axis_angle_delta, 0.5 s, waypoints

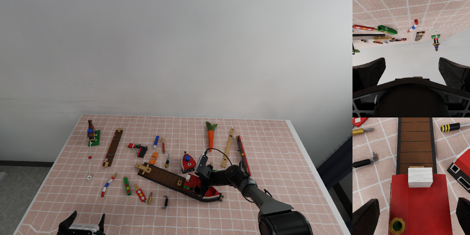R 345 -104 90, 23 60 -76, 93 -36 0, 81. L 177 300 130, 93 1 -36, 3 99 11, 100. Camera -43 -37 890, 70 2 -71, 3 -100 0

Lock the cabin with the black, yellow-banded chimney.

right position: 3.0 1.4 6.1; rotation: -0.42 -0.67 0.61 19.8; gripper: 6.9
left position: 0.0 0.0 0.0
